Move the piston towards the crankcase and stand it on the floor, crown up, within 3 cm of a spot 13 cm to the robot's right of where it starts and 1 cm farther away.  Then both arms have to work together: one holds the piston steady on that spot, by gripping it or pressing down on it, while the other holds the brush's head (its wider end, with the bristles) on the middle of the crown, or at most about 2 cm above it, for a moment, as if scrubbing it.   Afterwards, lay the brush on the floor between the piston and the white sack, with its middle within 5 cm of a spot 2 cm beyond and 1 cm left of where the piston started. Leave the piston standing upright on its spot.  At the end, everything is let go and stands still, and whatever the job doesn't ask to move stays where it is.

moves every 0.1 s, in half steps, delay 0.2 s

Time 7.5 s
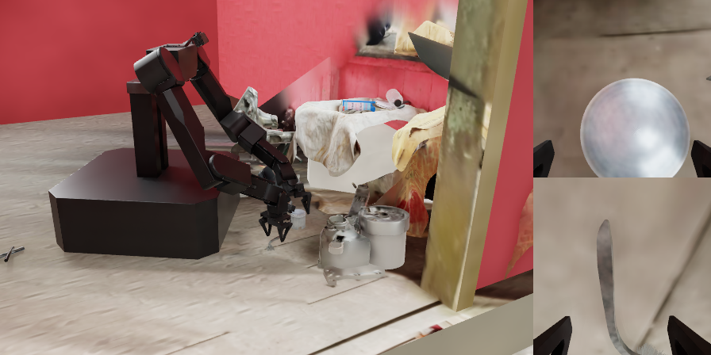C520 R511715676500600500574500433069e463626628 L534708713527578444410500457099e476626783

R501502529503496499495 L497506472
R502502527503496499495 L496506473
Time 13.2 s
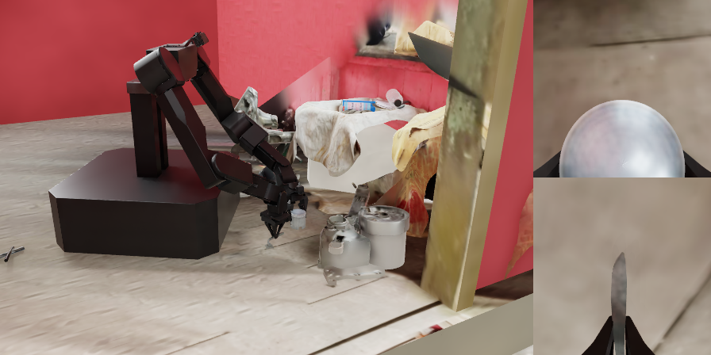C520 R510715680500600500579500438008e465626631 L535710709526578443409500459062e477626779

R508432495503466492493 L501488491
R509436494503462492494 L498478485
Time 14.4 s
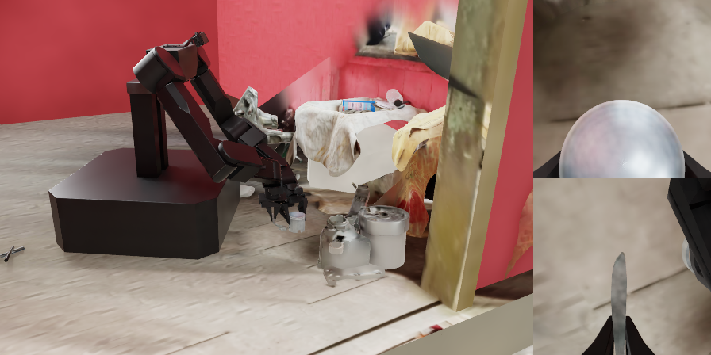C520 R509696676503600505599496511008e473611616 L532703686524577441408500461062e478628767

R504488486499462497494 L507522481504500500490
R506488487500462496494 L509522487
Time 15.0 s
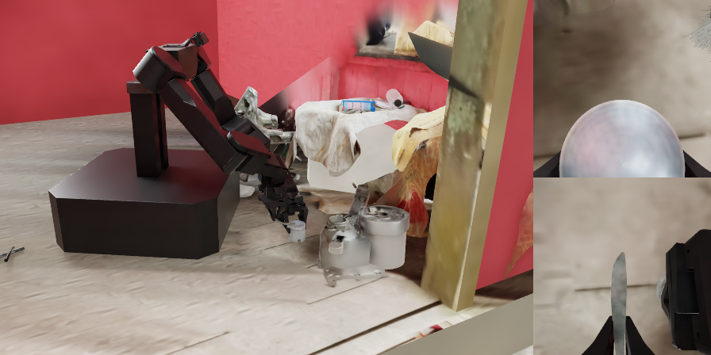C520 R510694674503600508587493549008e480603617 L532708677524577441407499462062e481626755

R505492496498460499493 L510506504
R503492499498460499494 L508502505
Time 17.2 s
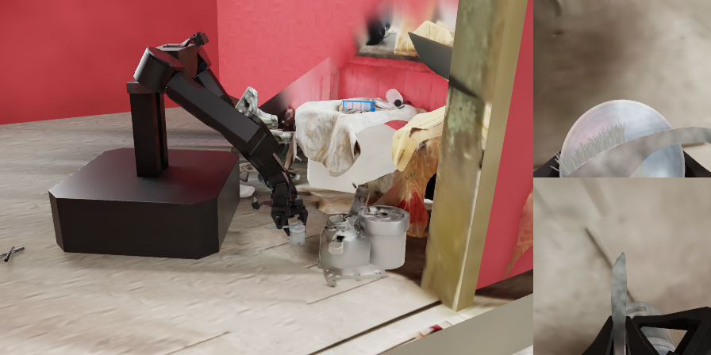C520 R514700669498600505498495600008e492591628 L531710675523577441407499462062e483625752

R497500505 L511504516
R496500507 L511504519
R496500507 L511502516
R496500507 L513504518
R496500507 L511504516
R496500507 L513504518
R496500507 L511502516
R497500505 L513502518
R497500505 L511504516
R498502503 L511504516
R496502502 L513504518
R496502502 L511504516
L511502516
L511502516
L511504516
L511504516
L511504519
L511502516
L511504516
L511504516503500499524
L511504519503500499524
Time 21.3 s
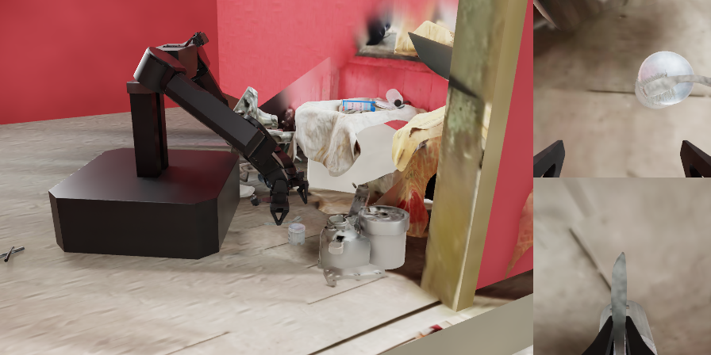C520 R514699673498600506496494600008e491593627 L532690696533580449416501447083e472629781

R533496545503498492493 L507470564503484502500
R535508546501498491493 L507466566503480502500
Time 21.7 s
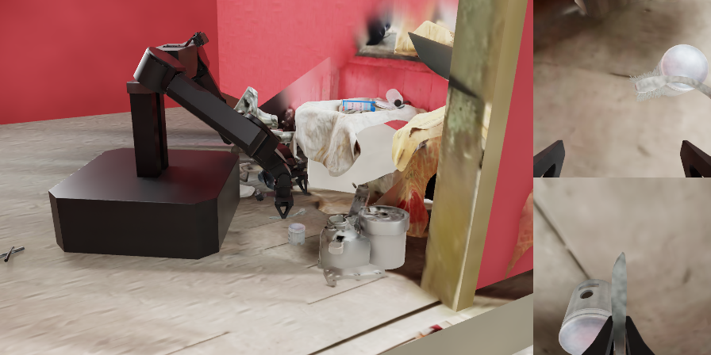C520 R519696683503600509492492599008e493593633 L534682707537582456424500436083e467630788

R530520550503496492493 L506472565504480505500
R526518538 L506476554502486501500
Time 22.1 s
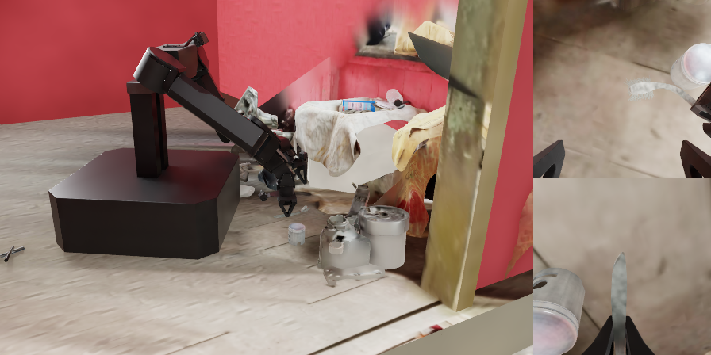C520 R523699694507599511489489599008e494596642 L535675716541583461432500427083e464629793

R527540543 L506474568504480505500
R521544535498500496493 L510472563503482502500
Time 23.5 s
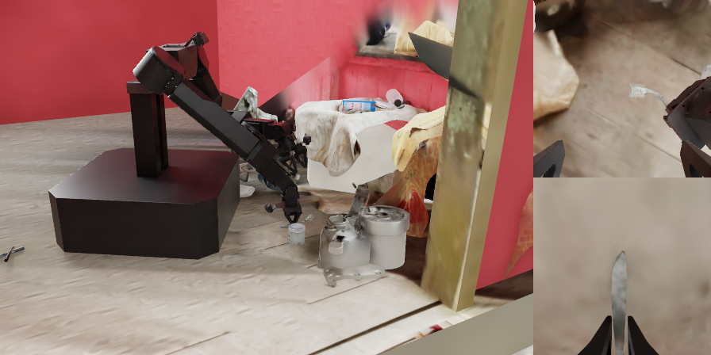C520 R530715708512598514486487598019e487608669 L538665732545585472448499415083e460627800

R504500493 L499508521
R504500493 L499506516
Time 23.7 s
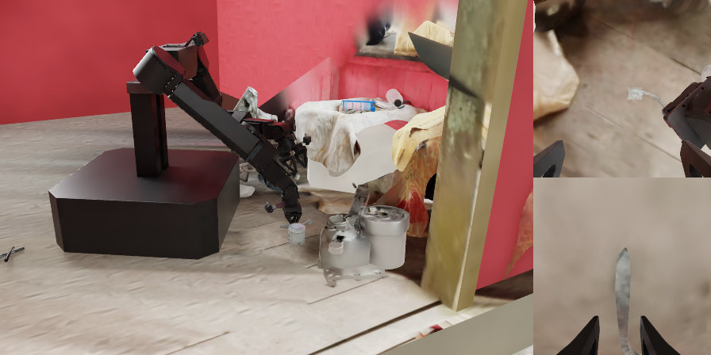C520 R530715708512598514486487598029e487608669 L538665732545585472448499415083e460627800

R504500493 L497506508
R503486492 L500504504
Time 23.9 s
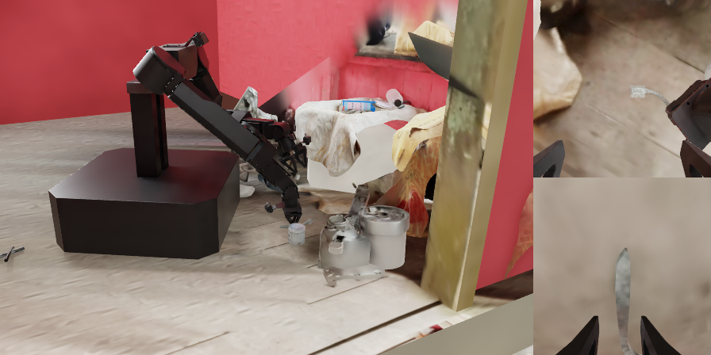C520 R530716708512598514486487598030e487608669 L538665733545585473449500414083e460627801

R501474491 L500504504
R503456492 L500502504
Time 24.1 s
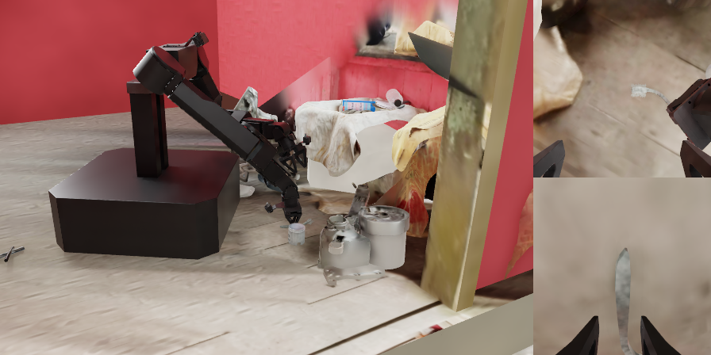C520 R529715708511598514486488598030e487608669 L537665734545585473449500414083e460627801

R518444476 L500502504
R519438474 L500502504
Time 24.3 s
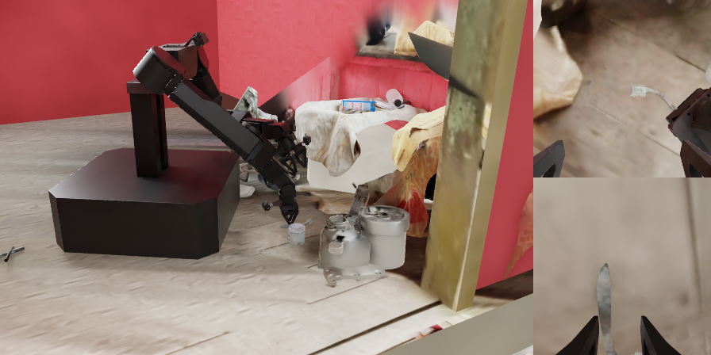C520 R526714710510599514485488598030e488607667 L537665734545585473449500414083e460627801

R508438484e521468437 L500502504
R501440491e517472444 L500504504
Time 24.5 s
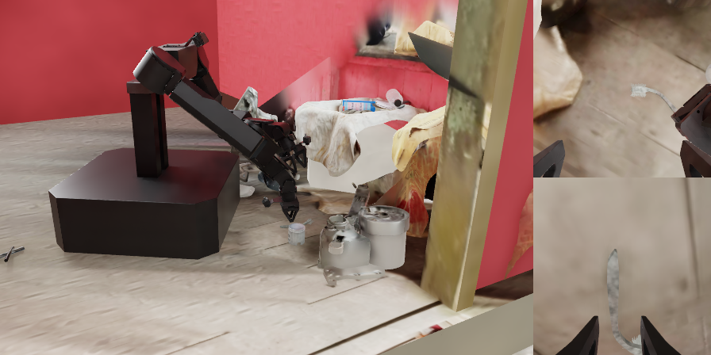C520 R527709708511599513485489598030e491604662 L537665734545585473449500414083e460627801

R500448493 L501502503
R508460488
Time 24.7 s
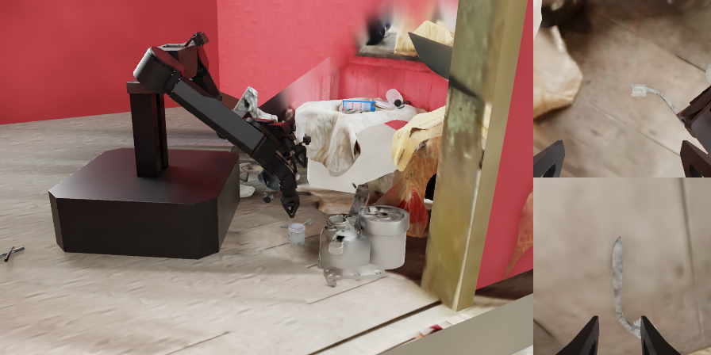C520 R527704708512599512484489598030e492602657 L537665734545585473449500414083e460627801

R512466484
R512470481
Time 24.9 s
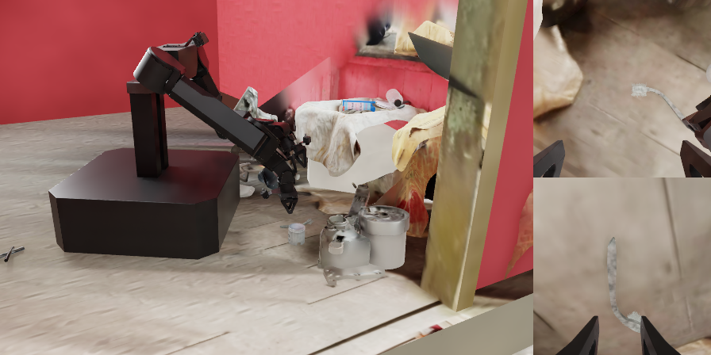C520 R525700708511598514484488598030e493600654 L537665734545585473449500414083e460627801

R511472479
R515474481
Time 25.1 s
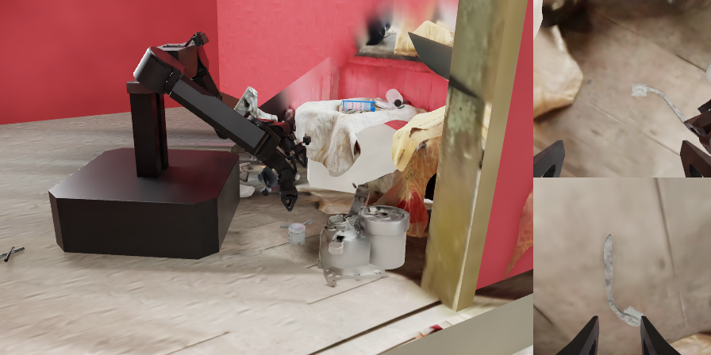C520 R525698709511598514483488598030e494599653 L537665734545585473449500414083e460627801

R515476481
R515476481
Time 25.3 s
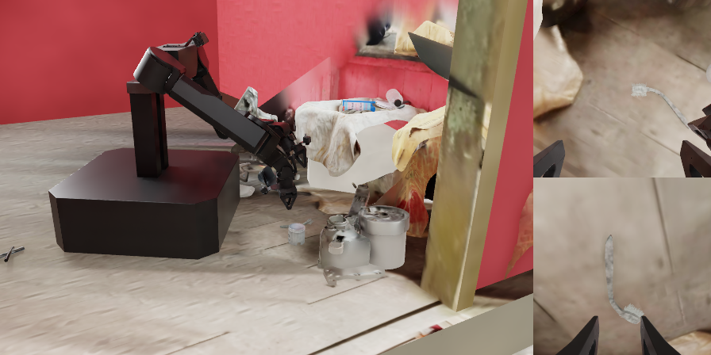C520 R524696708511598514483488598030e494598651 L537665734545585473449500414083e460627801

R513476480
R515478481
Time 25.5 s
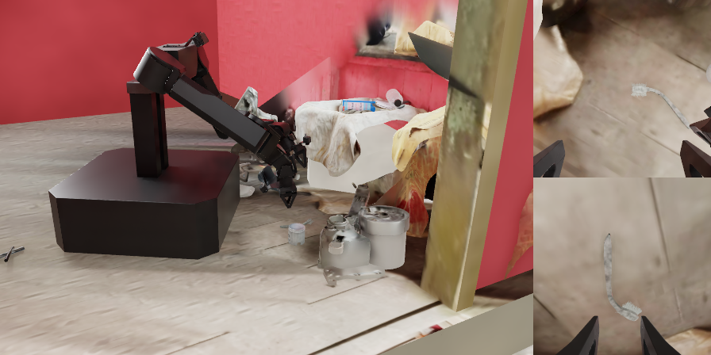C520 R524695709511598514483488598030e494597651 L537665734545585473449500414083e460627801

R517484480
R517490480
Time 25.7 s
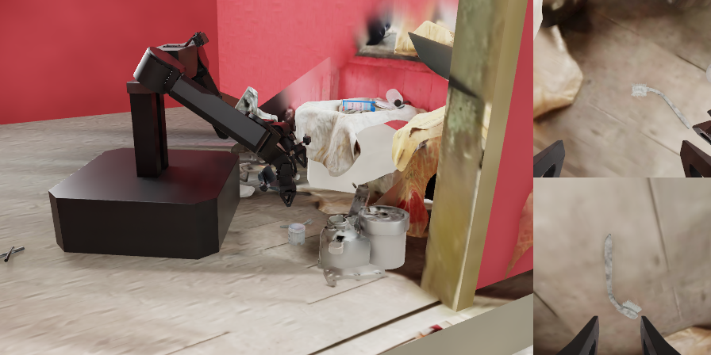C520 R524693708511598514483488598030e495596650 L537665734545585473449500414083e460627801

R518492479
R518492479
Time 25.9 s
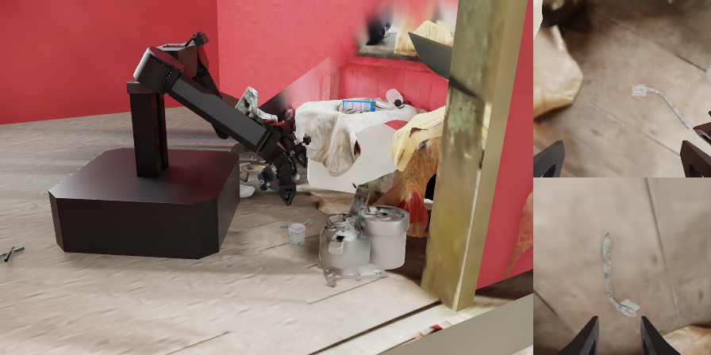C520 R524692709511598514483488598030e495596650 L537665734545585473449500414083e460627801

R518492479
R518492479
R516494482
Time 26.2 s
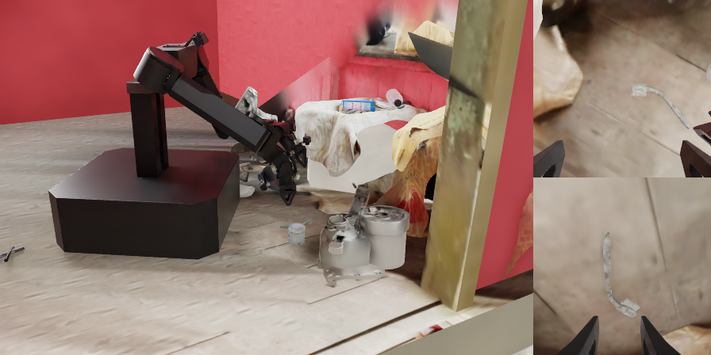C520 R524692708511598514483488598030e495596649 L537665734545585473449500414083e460627801

R507496493
hold
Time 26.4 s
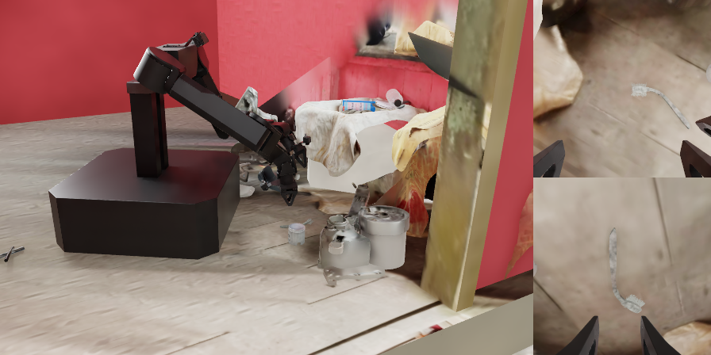C520 R525691707512598513484488598030e495595649 L537665734545585473449500414083e460627801

hold
hold
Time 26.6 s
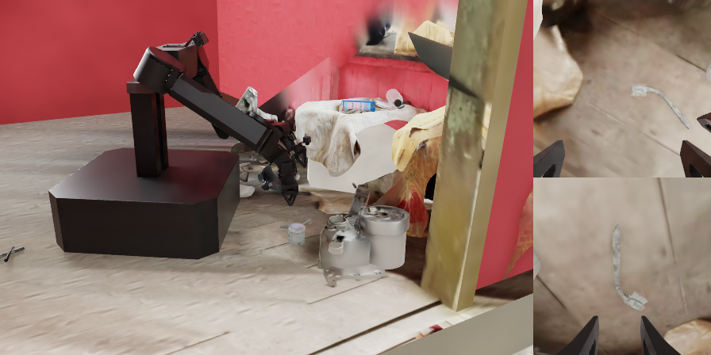C520 R526691706512598513484489598030e495595648 L537665734545585473449500414083e460627801

hold
hold
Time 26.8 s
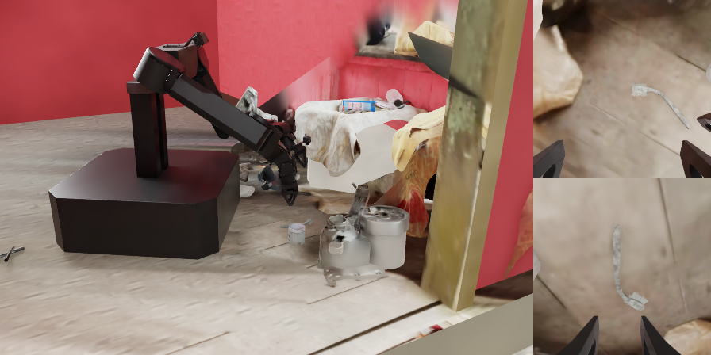C520 R526691706512598513484489598030e495595648 L537665734545585473449500414083e460627801

hold
hold
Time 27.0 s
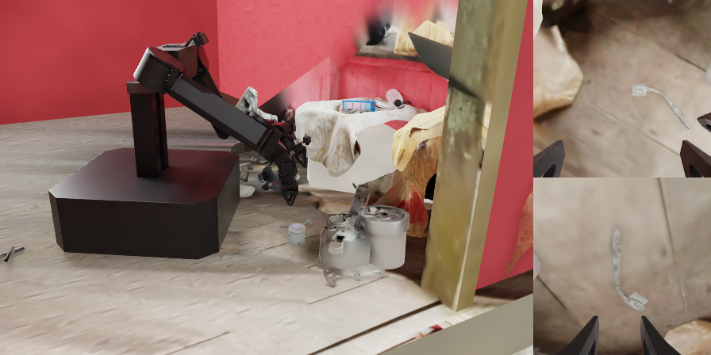C520 R526691706512598513484489598030e495595648 L537665734545585473449500414083e460627801

hold
hold
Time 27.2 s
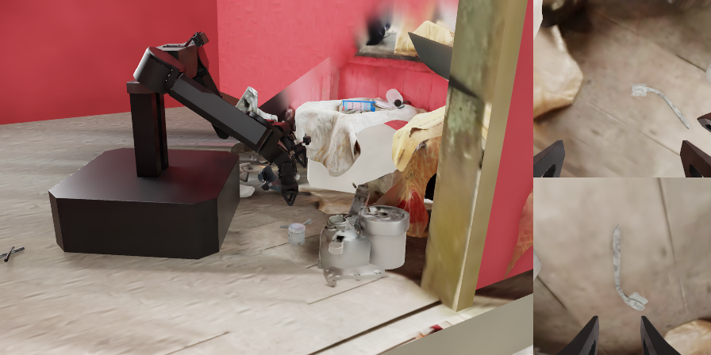C520 R526691706512598513484489598030e495595648 L537665734545585473449500414083e460627801

hold
hold
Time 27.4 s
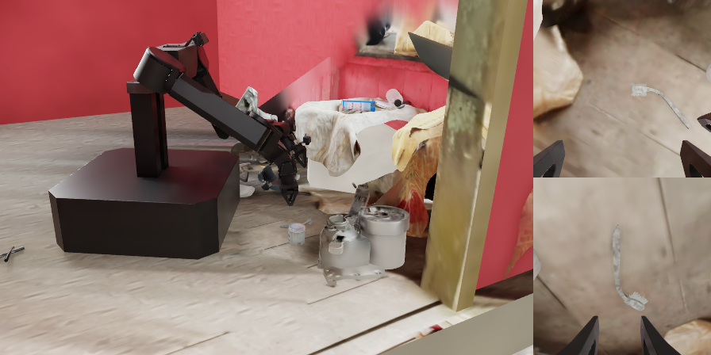C520 R526691706512598513484489598030e495595648 L537665734545585473449500414083e460627801

hold
hold
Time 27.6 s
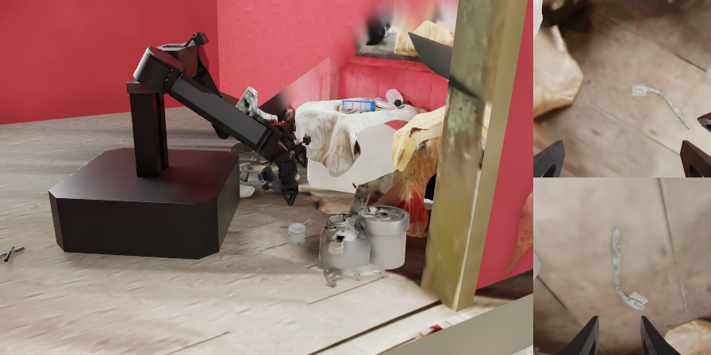C520 R526691706512598513484489598030e495595648 L537665734545585473449500414083e460627801

done
